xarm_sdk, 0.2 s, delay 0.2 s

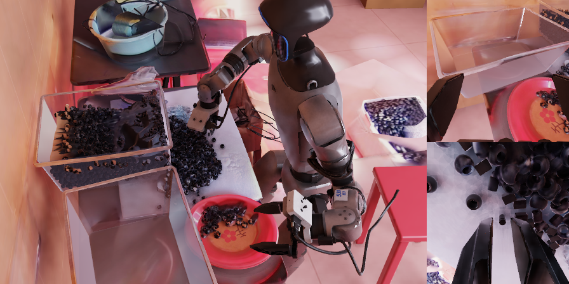R 162 -235 20, -1 1 -100, 81 -58 -1, 16. L 165 281 209, 90 -35 -25, -34 -94 6, 82. Camera 371 839 978, -15 -72 -68, -98 20 0
right.set_servo_cartesian([161.7, -235.0, 19.8, -179.4, 0.0, 54.3])
right.set_gripper_position(162)
left.set_servo_cartesian([165.2, 280.6, 209.1, 167.4, -75.2, -8.0])
left.set_gripper_position(850)

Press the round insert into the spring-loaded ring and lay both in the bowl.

right.set_servo_cartesian([161.0, -235.4, 19.2, -179.3, 0.1, 54.1])
right.set_gripper_position(4)
left.set_servo_cartesian([165.2, 280.6, 209.1, 167.6, -75.2, -8.1])
